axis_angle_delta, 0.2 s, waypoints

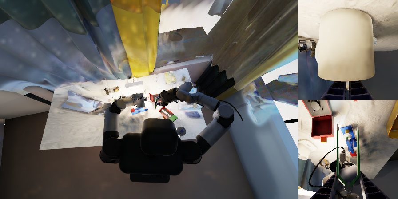R 360 -40 244, -1 52 -86, -100 -5 -1, 41. L 378 340 89, 0 86 -51, -100 0 -1, 7. Camera 42 21 1297, 30 0 -95, 3 -100 1

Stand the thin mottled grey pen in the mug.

right position: 0.0 0.0 0.0; gripper: 3.8
left position: 0.0 0.0 -0.2; rotation: 0.46 0.62 0.64 0.1; gripper: 0.0
